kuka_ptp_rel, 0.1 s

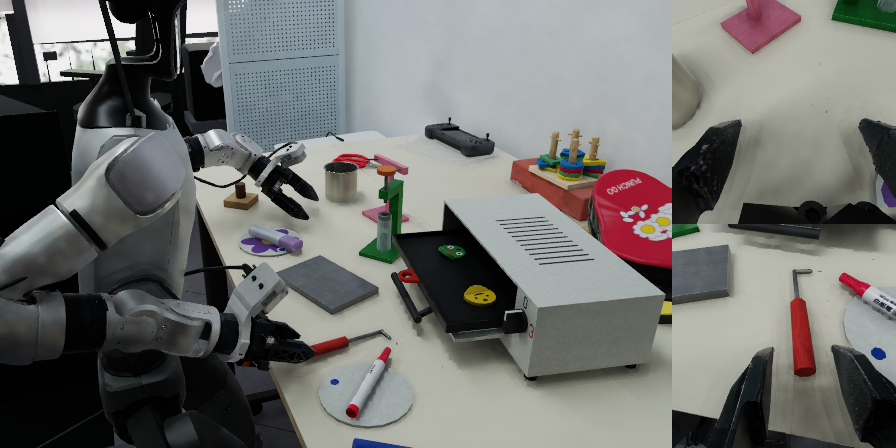R joints 50 -23 18 -47 7 10 -5, 162 -132 29, 87 19 -45, 20 -98 -2, 39. L joints -5 52 15 8 -21 26 -53, 305 293 32, 69 -43 -58, -53 -84 -1, 83. Camera -17 -776 510, 30 85 -42, 94 -33 0

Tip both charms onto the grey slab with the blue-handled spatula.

R: PTP_REL {A1 5.51, A2 -0.58, A3 -1.37, A4 -1.56, A5 0.52, A6 -3.69, A7 0.28}
R: GRIP(45.0)
